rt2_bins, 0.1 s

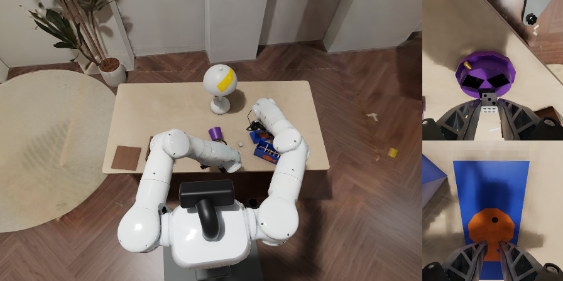R 550 -344 37, 7 -25 -97, 97 24 1, 20. L 418 -1 44, 42 41 -81, -66 75 4, 17. Camera -133 0 1251, 47 -3 -88, -6 -100 0

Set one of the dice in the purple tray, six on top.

0 128 128 128 128 128 128 198 130 128 127 128 129 129 249
